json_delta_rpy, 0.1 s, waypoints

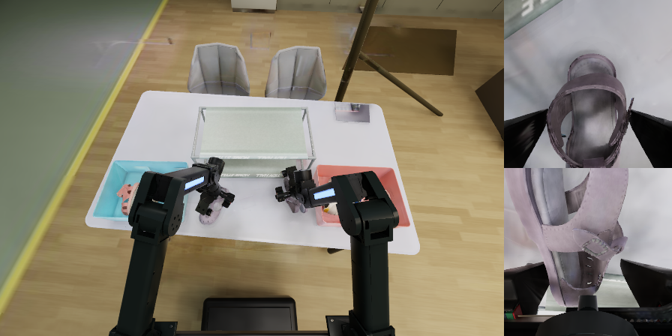R 459 -175 33, 46 12 -88, -23 97 1, 77. L 432 141 32, 0 0 -100, -51 -86 0, 84. Camera 151 -1 859, 45 -1 -89, -2 -100 0

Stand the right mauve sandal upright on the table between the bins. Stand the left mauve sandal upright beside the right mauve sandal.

{"right": {"position": {"x": -1.0, "y": -1.7, "z": -1.4}, "rotation": {"roll": -0.6, "pitch": 0.1, "yaw": -0.3}, "grip": 0.91}, "left": {"position": {"x": 0.1, "y": 0.2, "z": 0.0}, "rotation": {"roll": 0.1, "pitch": 0.2, "yaw": -0.5}}}
